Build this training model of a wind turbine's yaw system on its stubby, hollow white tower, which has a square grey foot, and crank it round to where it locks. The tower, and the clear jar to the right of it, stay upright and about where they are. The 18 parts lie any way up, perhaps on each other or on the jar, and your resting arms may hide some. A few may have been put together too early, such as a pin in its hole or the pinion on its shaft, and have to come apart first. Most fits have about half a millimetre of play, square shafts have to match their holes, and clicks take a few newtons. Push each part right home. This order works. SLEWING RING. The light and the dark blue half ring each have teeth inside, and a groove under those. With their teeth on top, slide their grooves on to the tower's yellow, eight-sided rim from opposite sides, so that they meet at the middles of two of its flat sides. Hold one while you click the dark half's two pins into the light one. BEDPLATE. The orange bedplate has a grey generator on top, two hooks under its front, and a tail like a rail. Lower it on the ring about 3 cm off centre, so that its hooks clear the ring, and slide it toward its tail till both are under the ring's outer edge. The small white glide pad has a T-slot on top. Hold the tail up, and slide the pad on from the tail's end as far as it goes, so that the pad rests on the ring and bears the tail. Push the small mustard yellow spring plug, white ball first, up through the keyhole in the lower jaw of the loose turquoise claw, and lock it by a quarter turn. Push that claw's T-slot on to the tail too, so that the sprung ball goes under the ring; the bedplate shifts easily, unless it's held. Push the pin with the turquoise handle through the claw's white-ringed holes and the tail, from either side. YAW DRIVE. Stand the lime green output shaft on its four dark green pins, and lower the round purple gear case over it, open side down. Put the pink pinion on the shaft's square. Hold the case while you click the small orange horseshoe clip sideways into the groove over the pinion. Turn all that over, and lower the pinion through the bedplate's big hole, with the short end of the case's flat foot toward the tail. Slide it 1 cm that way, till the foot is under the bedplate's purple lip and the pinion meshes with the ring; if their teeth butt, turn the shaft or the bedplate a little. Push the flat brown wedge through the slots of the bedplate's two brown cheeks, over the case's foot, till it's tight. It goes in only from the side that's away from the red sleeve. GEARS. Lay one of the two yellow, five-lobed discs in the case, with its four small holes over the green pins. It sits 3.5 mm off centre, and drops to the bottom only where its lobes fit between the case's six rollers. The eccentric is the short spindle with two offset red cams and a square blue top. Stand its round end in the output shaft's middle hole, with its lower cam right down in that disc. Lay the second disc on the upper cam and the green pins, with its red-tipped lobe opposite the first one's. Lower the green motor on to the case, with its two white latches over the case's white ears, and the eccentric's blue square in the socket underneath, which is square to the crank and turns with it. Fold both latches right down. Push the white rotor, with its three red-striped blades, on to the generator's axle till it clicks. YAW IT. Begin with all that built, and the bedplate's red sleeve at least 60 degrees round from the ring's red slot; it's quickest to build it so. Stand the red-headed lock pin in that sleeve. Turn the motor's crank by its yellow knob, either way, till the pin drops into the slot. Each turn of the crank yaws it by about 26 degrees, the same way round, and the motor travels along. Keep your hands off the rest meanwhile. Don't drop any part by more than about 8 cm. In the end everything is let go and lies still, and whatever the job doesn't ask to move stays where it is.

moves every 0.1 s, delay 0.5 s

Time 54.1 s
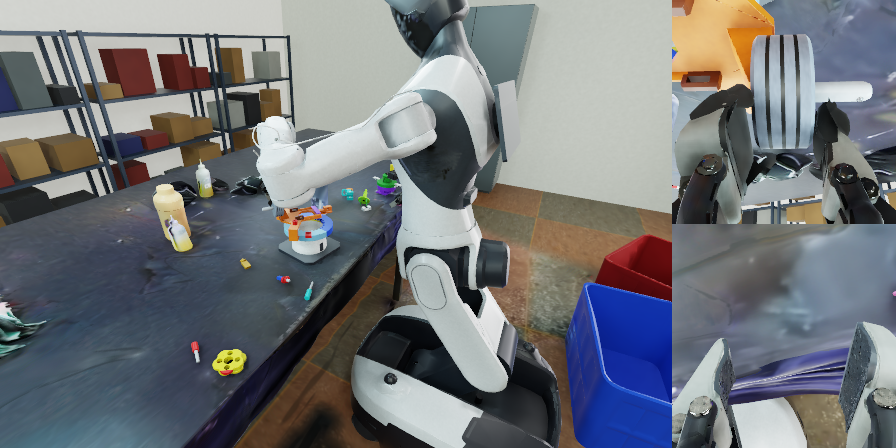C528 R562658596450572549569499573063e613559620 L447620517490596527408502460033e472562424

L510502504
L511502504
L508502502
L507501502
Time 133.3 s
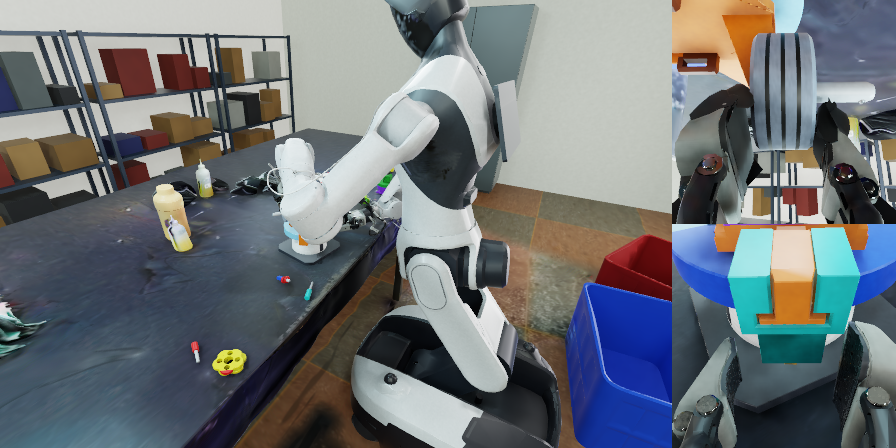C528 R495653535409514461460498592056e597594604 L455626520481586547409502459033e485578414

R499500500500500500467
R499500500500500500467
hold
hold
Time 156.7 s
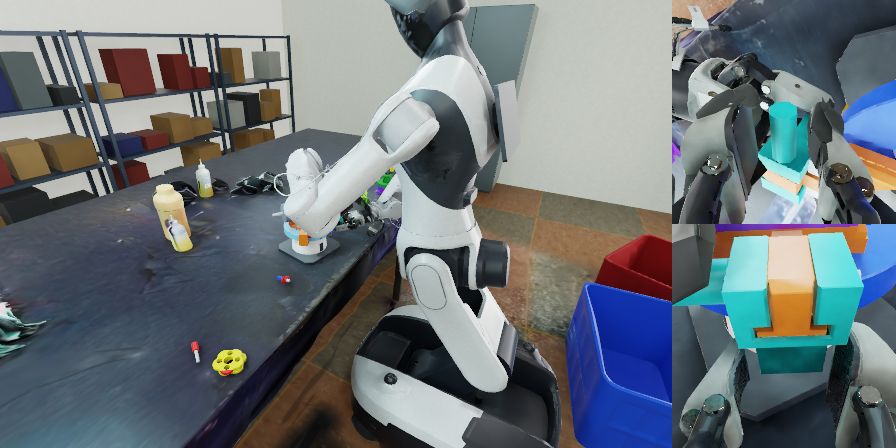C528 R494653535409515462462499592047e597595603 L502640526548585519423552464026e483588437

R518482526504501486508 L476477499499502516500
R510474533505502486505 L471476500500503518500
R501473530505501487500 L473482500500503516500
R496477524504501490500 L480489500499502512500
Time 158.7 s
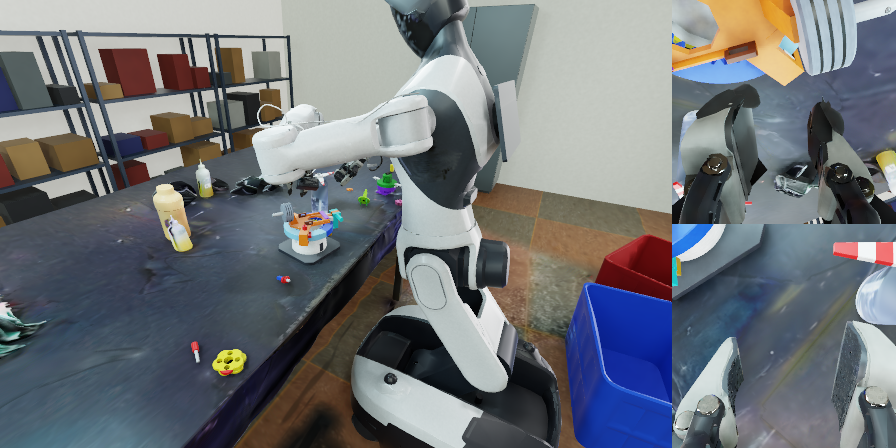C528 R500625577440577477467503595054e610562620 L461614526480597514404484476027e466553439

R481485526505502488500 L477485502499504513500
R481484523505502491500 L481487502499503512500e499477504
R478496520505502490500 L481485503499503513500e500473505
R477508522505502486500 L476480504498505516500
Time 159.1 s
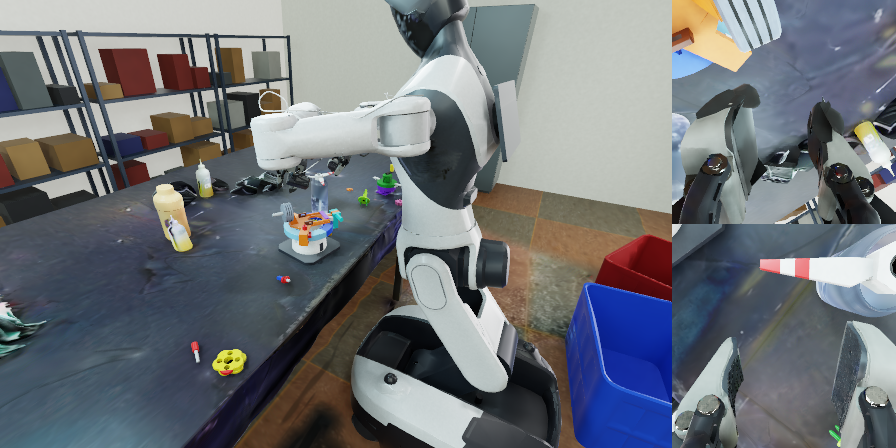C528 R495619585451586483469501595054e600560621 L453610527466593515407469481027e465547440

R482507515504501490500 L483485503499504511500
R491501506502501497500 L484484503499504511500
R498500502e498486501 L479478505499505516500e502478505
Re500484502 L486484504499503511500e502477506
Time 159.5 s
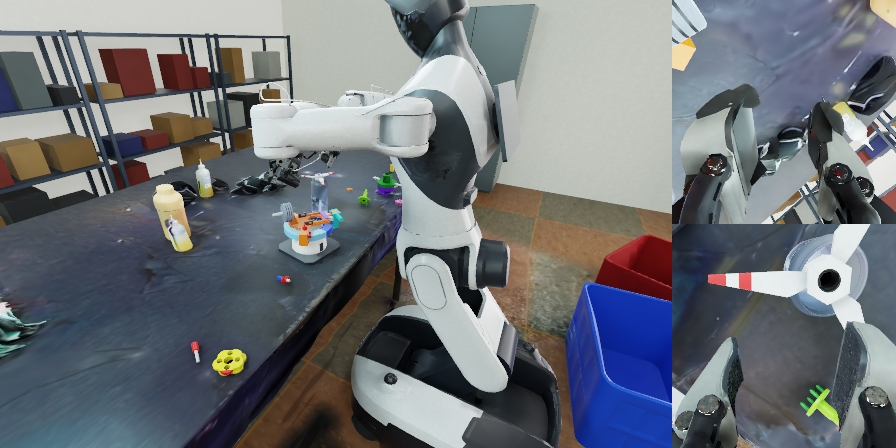C528 R487613595466593490472500596054e586558620 L444605528449585516414451485027e465541441

R501499503 L486482503498504511500
R501499503 L482476505499505515500
L480471507499506518500
Re500488501 L483472507498506517500
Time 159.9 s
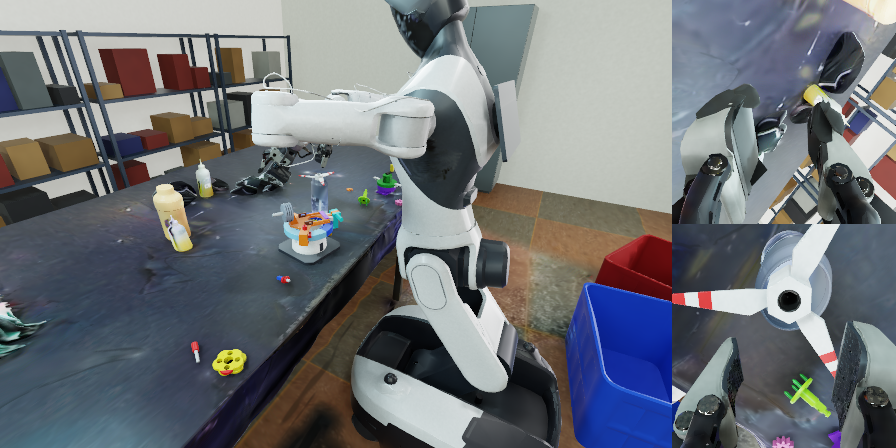C528 R482615600476597494473499596054e575556617 L437599529437576517422438490027e465536442

Re499486501 L484470507497506518500e504479507
R500499502 L486468508497506518500e505478508
L488466508498506518500
L490468508498506518500
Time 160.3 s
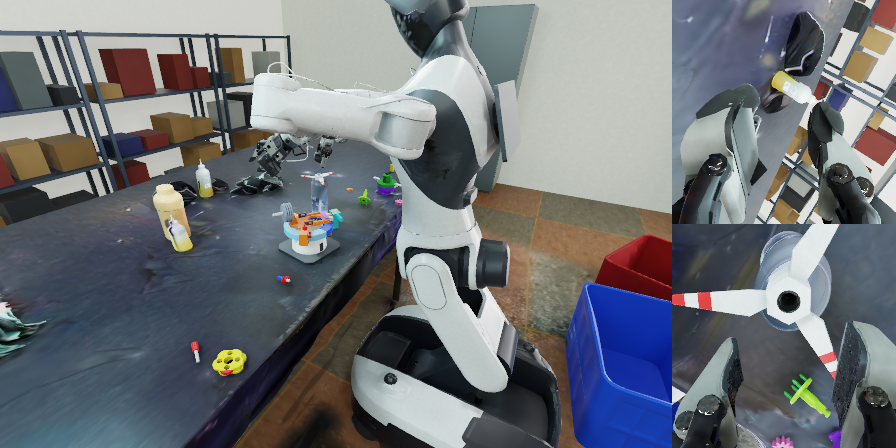C528 R482615600475597494473499596054e575552618 L428589531422559521439421497027e466528444

L492469508497505518500
Re499488500 L494468508497505517500
Re499487500 L496466509497506518500
R500499502 L497466508497506518500
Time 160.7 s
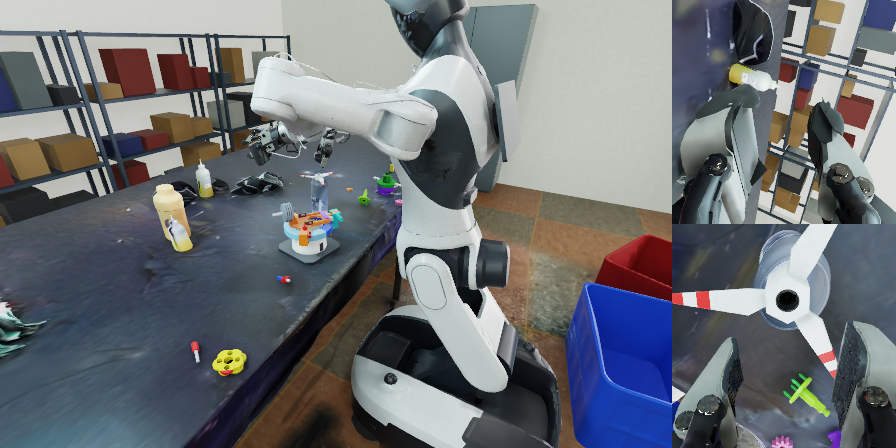C528 R482615600476597495473498596054e575550618 L422576534412539527461408504027e467521446

L500469508497506518500
L502469508497505517500
L505470509496505517500
L506469509496506518500
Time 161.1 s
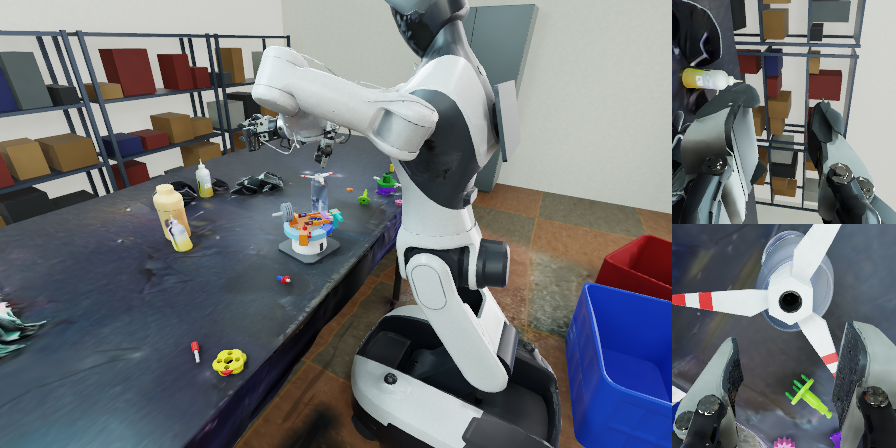C528 R482616600476597494473499596054e575548618 L419564538407519533483402509027e468517448

Re499490500 L508471508496506518500
Re499490499 L509472508496505518500
L511472509496505518500
L512474508496505517500
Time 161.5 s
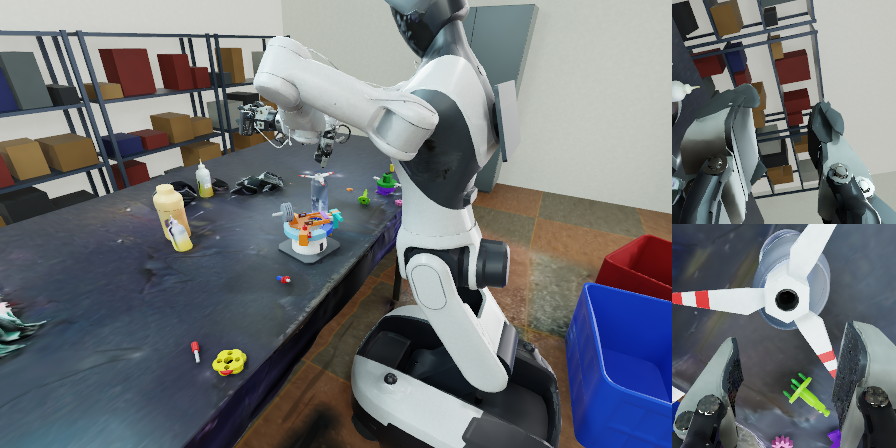C528 R482615600476597495473498596054e574547618 L419549542409494541513402514027e470513449

L507485504498503510500e498504494
L507488503498502509500e496508493
L508488503498503510500
L509487504498503510500
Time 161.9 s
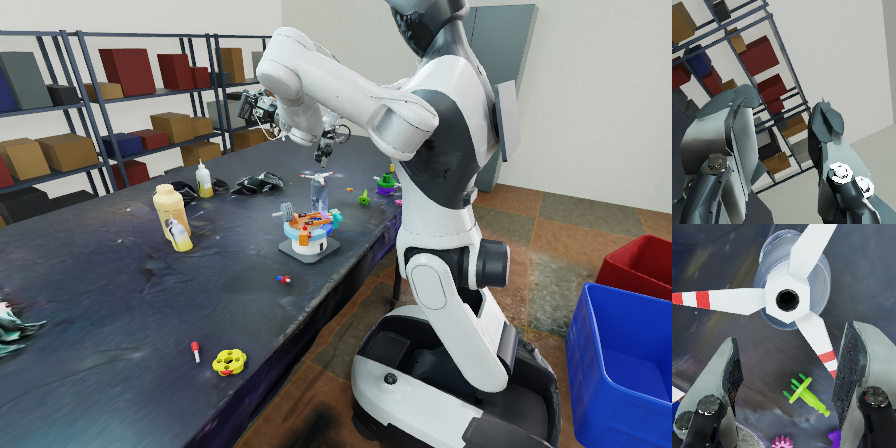C528 R482615600476597495473498596054e574545618 L422537546418473550540410517027e472509451

Re499492499 L504493501499501506500
Re499492499 L505494502499501505500e496509493
L506494502499502505500e494511490
L504495500499501504500
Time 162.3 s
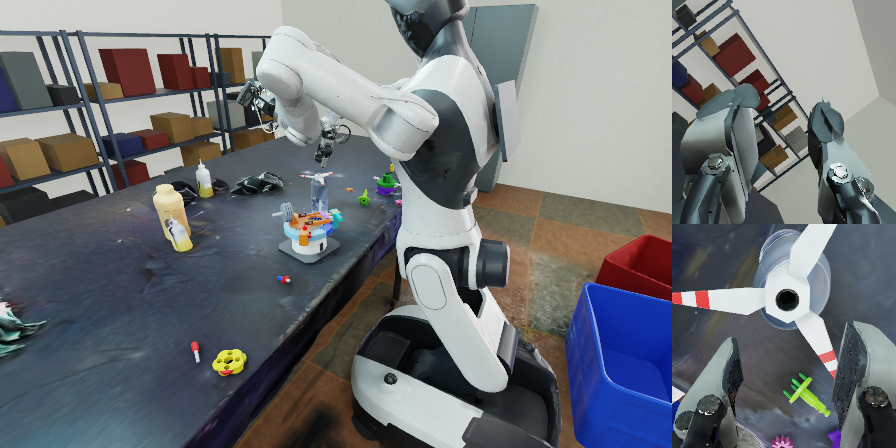C528 R482615600476597495473499596054e574544618 L427530548426461555556419517027e472509450

L505496501499501504500
L505496502499502504500
L505496502499502504500e495511492
L505495502499501504500e494514490
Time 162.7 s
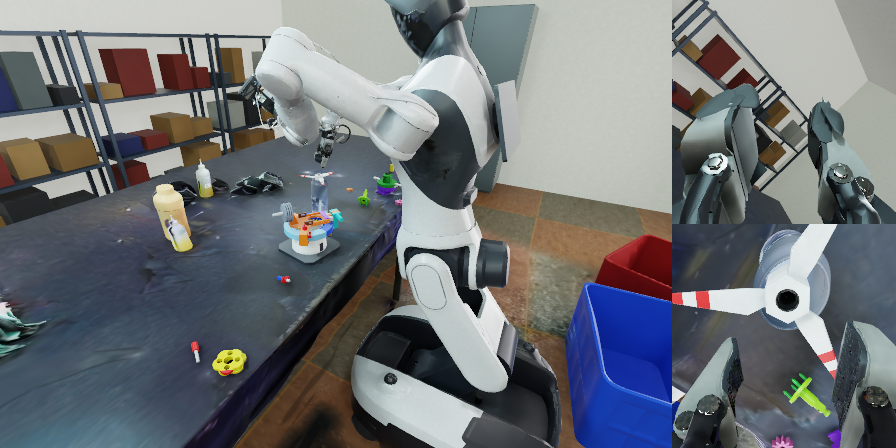C528 R482615600476597495473499596054e574543618 L430526549433455558565426517027e472509449

hold
hold
hold
hold
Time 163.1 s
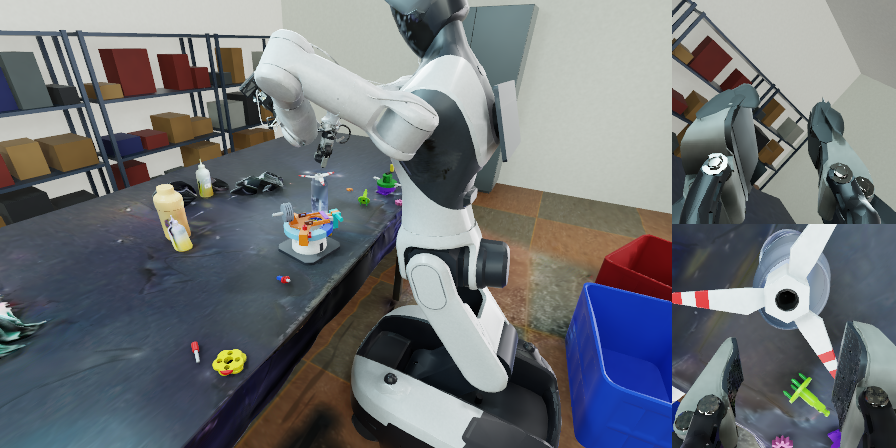C528 R482615600476597495473499596054e574543618 L432524550437451561570431517027e471510447

hold
L509493503498503508500
L519486506496505516500
L521486505496504518500
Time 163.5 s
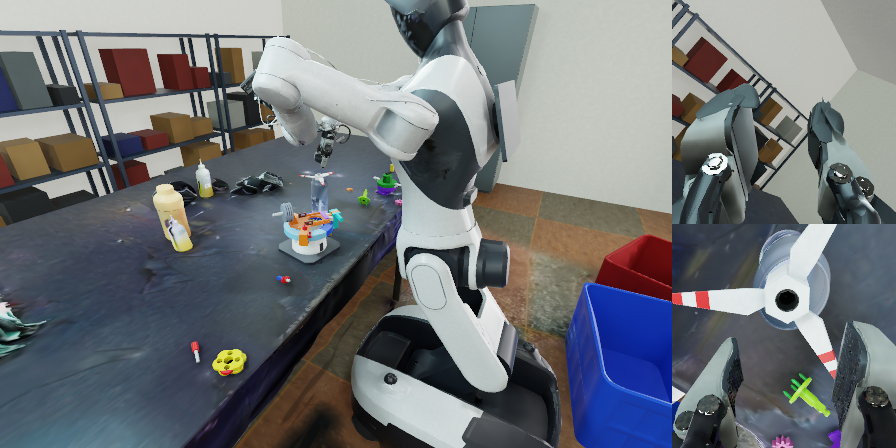C528 R482615600476597495473499596054e574542618 L433523550438450561572432517027e470513445

L523487506496504518500e498507491
L524490505495505518500e496511487
L521492502496504516500
L523494503496504516500
L525495503496505517500
L525497503495505518500e499505490
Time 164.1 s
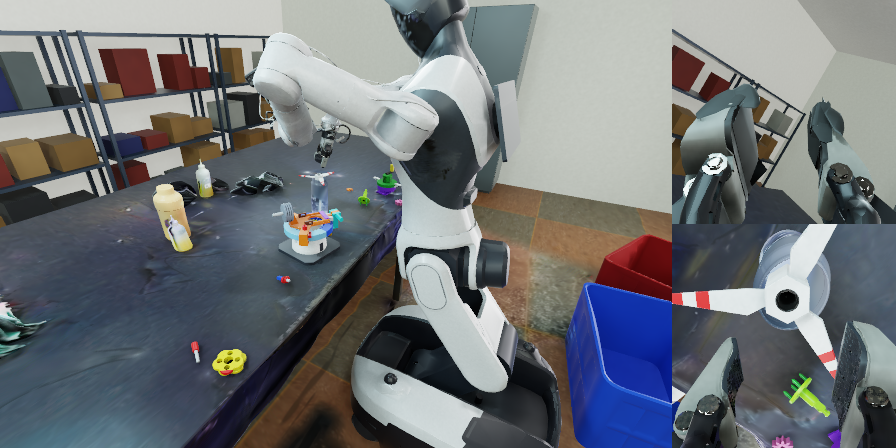C528 R482615600476597495473499596054e574542618 L440518553454442567585450515027e470512445

Re499494499 L525499502495504518500e498508488
Re499493499 L522501499497504517500
L524503500496505517500
L522506499496504517500
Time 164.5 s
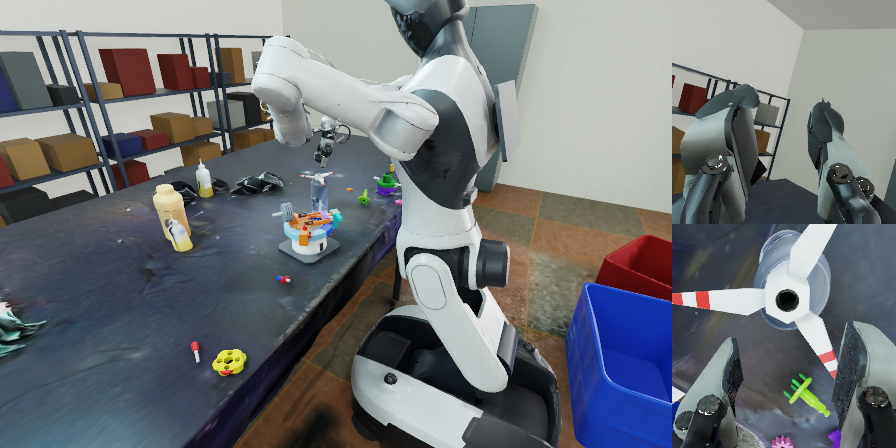C528 R482615600476597495473499596054e574542618 L449515554472437573595470512027e470513442

L523507499496504518500e501500493
L523510498495504518500e501502491
L520510496496504517500
L520512495496505518500
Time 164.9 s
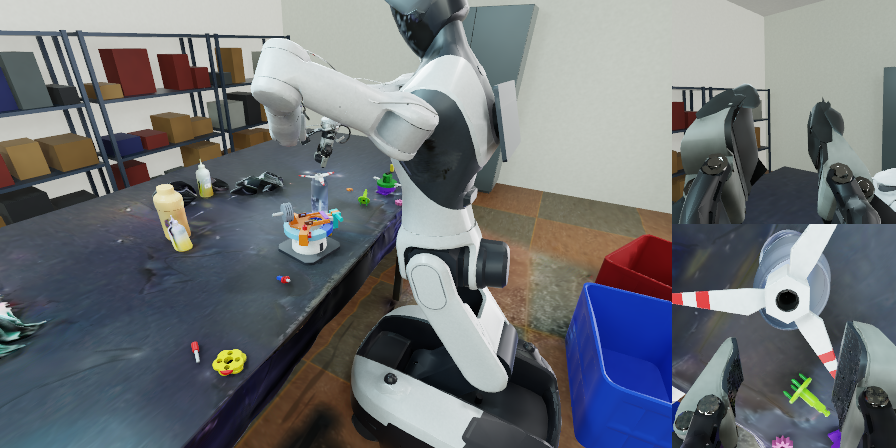C528 R482615600476597495473499596054e574541618 L461514555497438579600500505027e470514438

L519514494496505518500
L518515494496504517500
L518517493496504517500e503497493
L517519492495505518500e502499492
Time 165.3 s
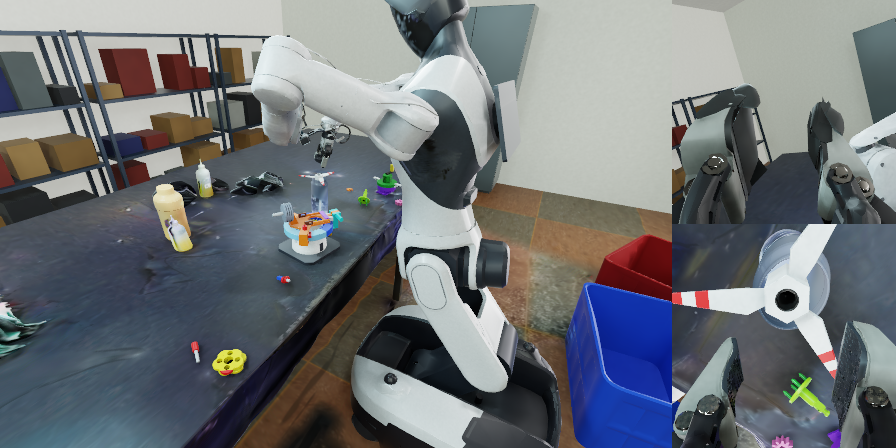C528 R482615600476597495473499596054e574541618 L471518554517445582596526497027e471513436

L514519490496505518500
L512520489496504518500
L511522488496504517500
L509523487496505517500
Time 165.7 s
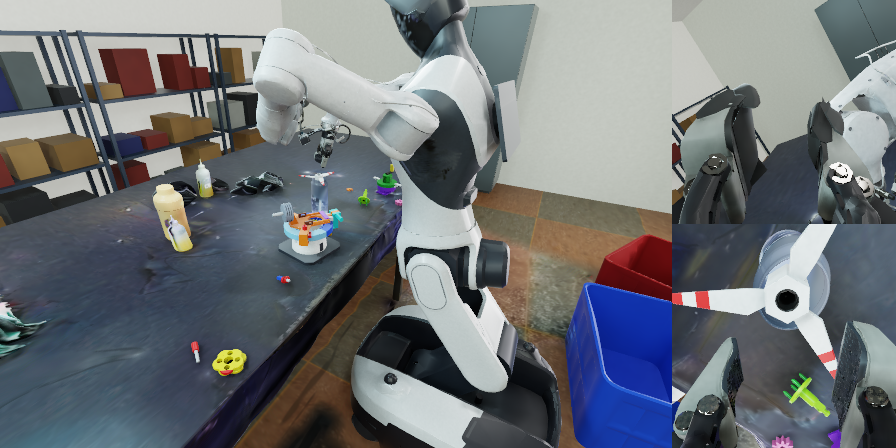C528 R482615600476597495473499596054e574541617 L479524552536457583586550488027e473510435

L508524486496505517500
L506525485496505518500
L505526484495506518500e503498492
L502526483495506517500e503500491
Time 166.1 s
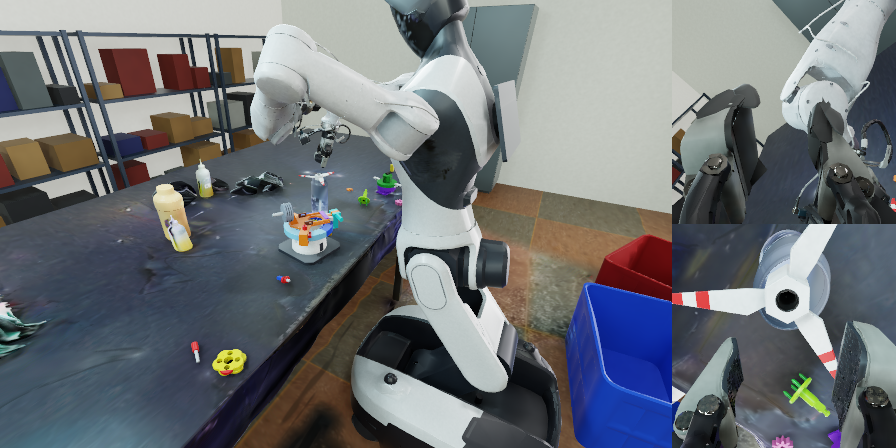C528 R482615600476597495473499596054e574541617 L486532548551474582569569479027e474508433

L500524482497505517500
Re499495499 L499526481496505517500
Re499495499 L497526479496506517500
L495527478496506517500
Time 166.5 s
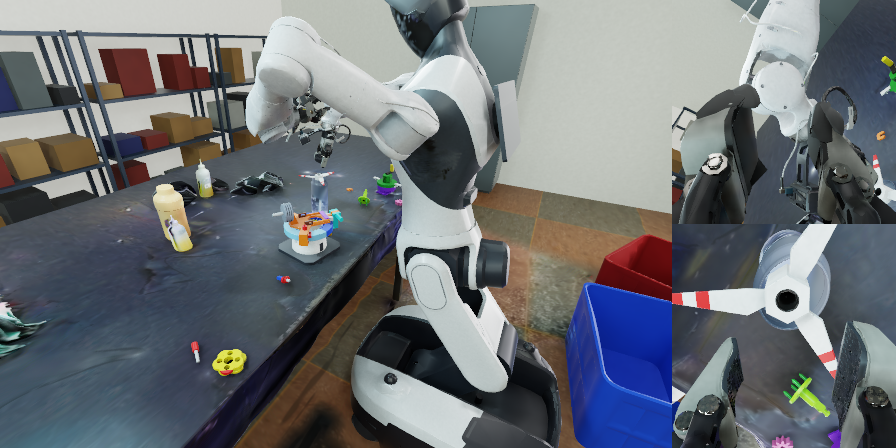C528 R482615600476597495473499596054e574540617 L489543542562494578547583469027e476505431

L493527477495506517500
L495515486497504510500
L494514486497504509500e501501494
L492522479496506514500e502501492
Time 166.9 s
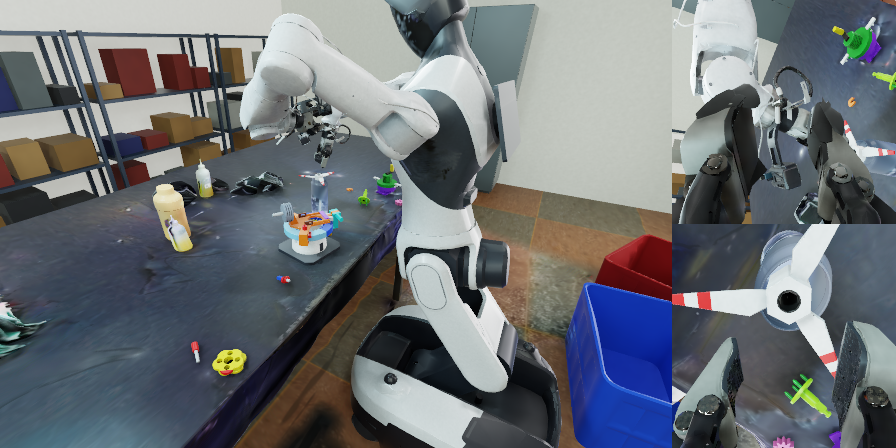C528 R482615600476597494473499596054e574540617 L490554534567515572522589461027e477504428

L494514486498503509500
L492513486498503509500
L490520478496506513500
L491516482497505510500
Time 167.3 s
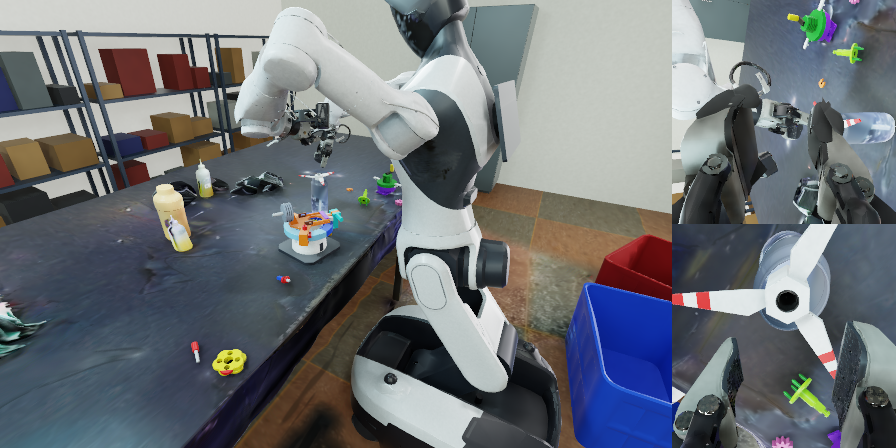C528 R482615600476597495473499596054e574539617 L488563527568532566501589455027e479502427

L490514482497504509500
L487519477496506512500
L489515482497505510500
L489514481496504509500
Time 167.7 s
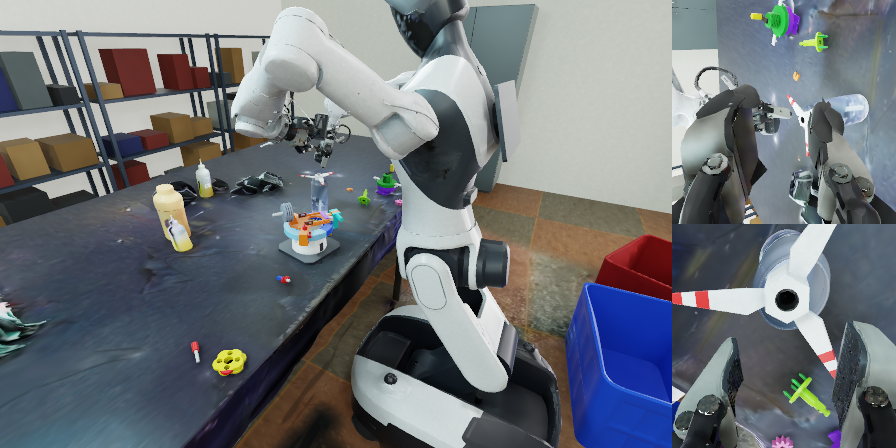C528 R482615600476597495473499596054e574539617 L485569521566544561486587452027e480502425

L486517476495506512500
L488514480496505510500e502501494
L487514481497505509500e501502493
L484516477497506510500
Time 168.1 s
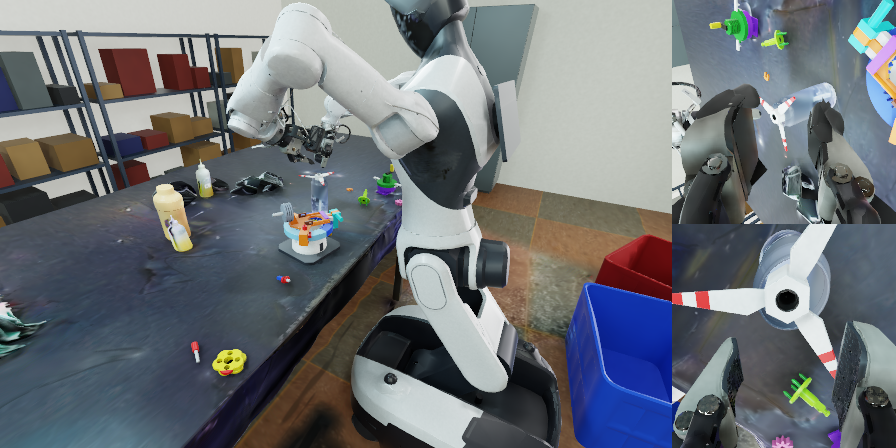C528 R482615600476597495473499596054e574539617 L480578511562559552466580450027e481501424

L485515478496505510500
L485515478496505510500
L484517475496506510500
L485517476496506509500
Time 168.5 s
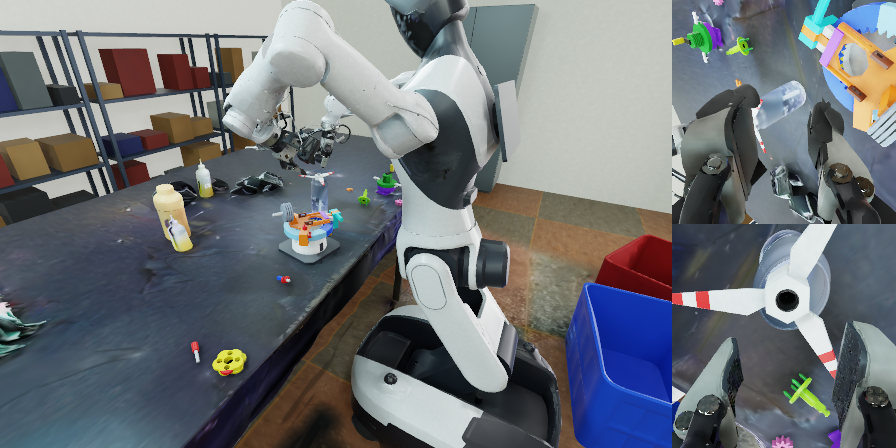C528 R482615600476597495473499596054e574539617 L475584503556571543451570449027e483500423

L485518477495506509500
L484519476495506509500
L484520476495506508500
L485522477496505508500
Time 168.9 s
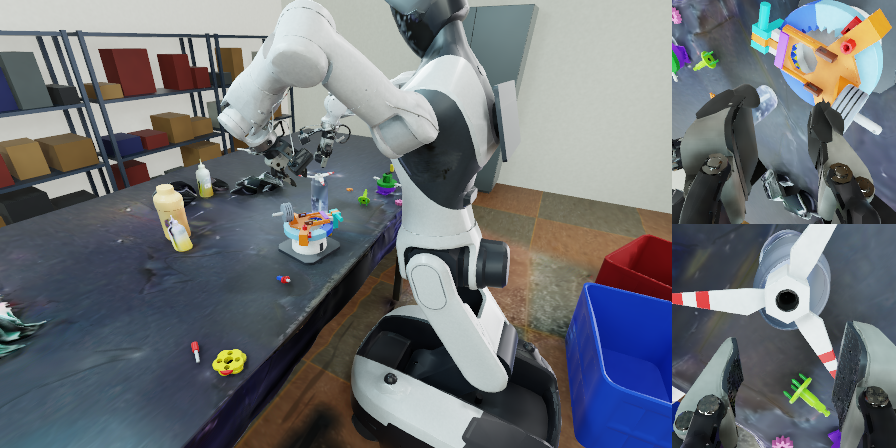C528 R482615600476597495473499596054e574539617 L469591493548581534436559450027e483500421

L485525478496505507500e496507497
L488524479496505506500
L493516487497503504500
L495513491498502502500
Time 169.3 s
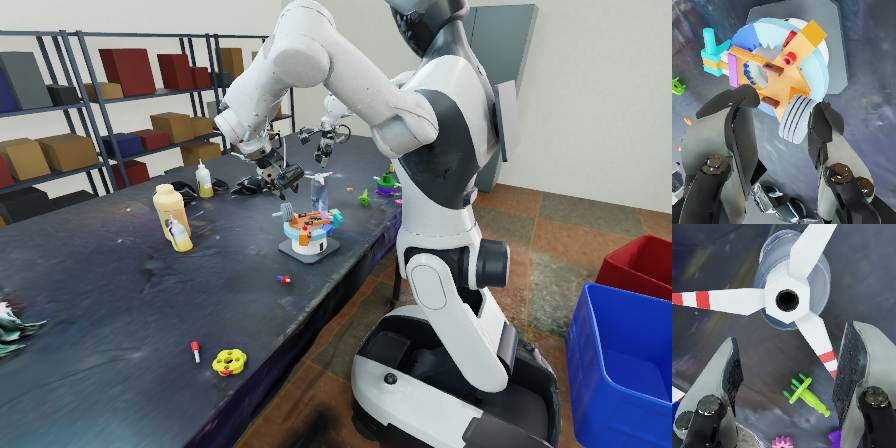C528 R482615600476597495473499596054e574539617 L462599484539589525425546453027e484500421

L495514491498502502500
L495515491498502502500
L496512492498501502500
L497510493499501502500
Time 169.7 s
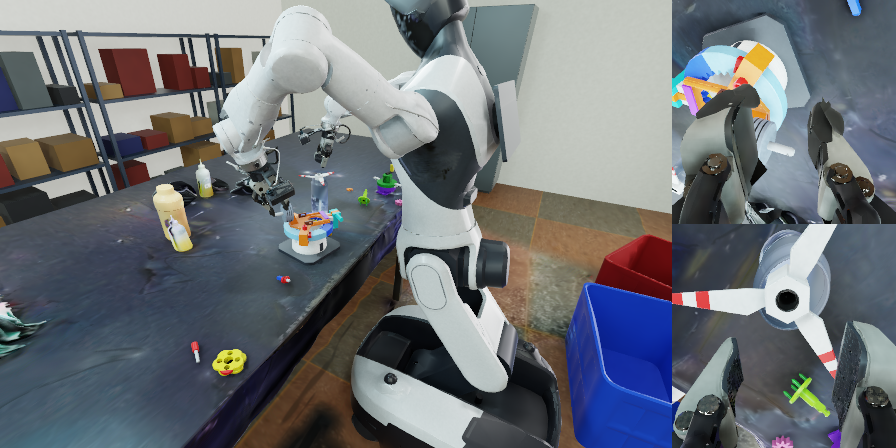C528 R482615600476597495473499596054e574539617 L456607476531593517417536457027e482502420

L498508495
L499507495499501500500
L499506495498501501500
L498506496
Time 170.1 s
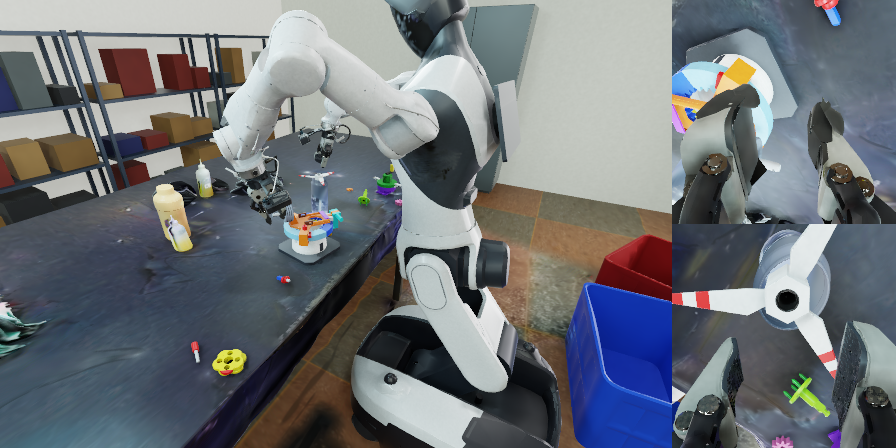C528 R482615600476597495473499596054e574539617 L454612473529595514415532459027e481504421

L499506496499501501500
L499504497
L500502499
hold
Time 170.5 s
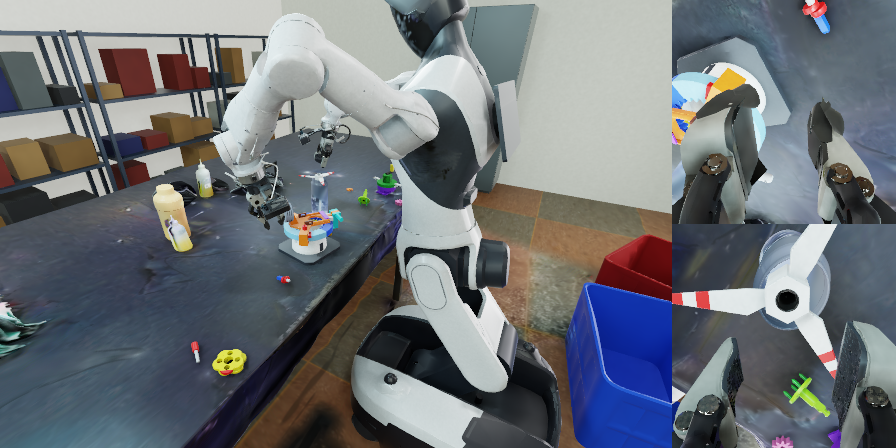C528 R482615600476597495473499596054e574539617 L453616470527596513413529460027e480505421

hold
hold
hold
R498505499
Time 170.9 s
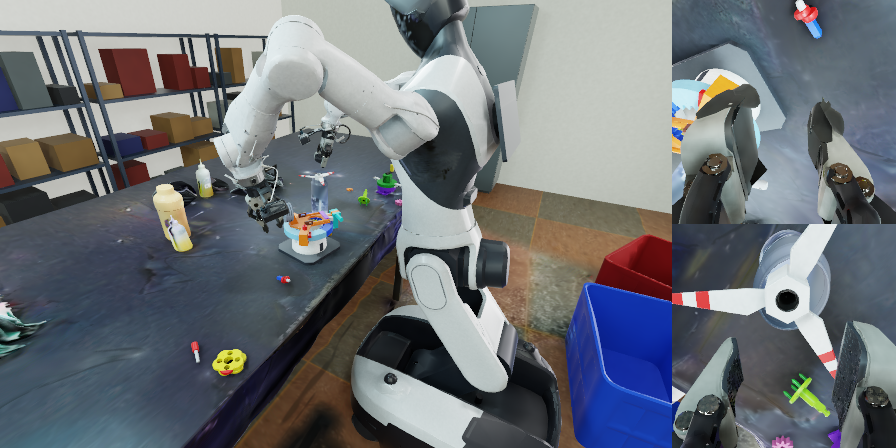C528 R482615600476597495473499596054e574539617 L452617469526596511413528460027e480505421

R497511499
R497517499
R498517500
R498514499
R498511500
R498510500
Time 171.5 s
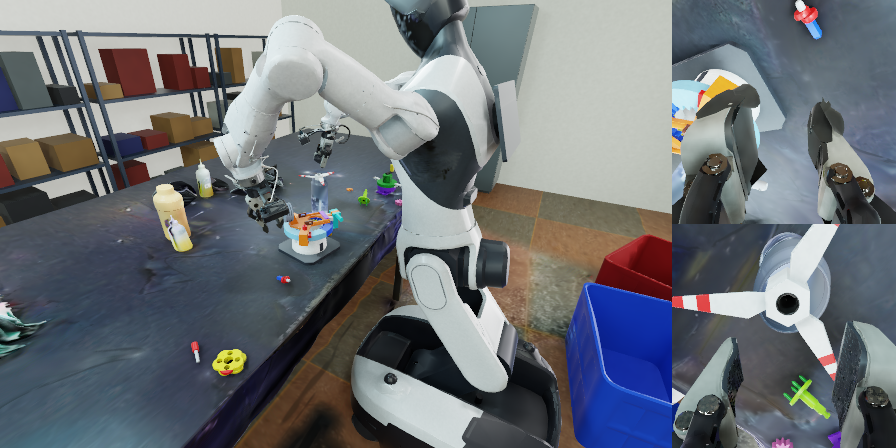C528 R481616600475597494473499596054e573540617 L452618469526596511413528460027e480505421

R499509500
R500507500
R500506500
R499507500
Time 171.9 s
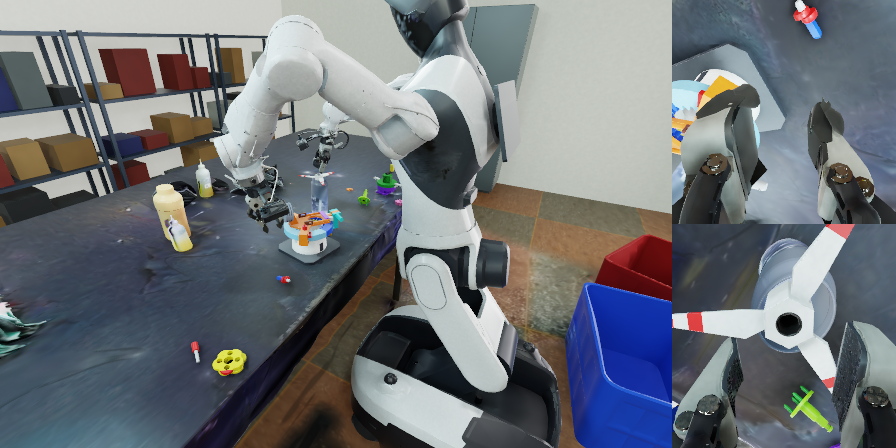C528 R480621600475597494473499596054e571542616 L452618469526596511413528460027e480505421

R499506500
R500505500
R500503501500500500460
R501502501500500500460
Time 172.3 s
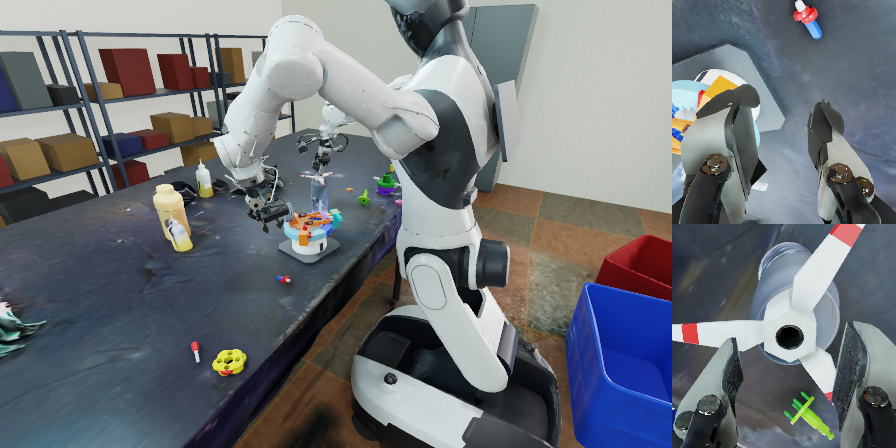C528 R480624599475597494473499596054e570543616 L452618469525596511413528460027e480505421

R501501501500500500460
R501501501500500499472
R501501501500500499472
R500501501500500500472
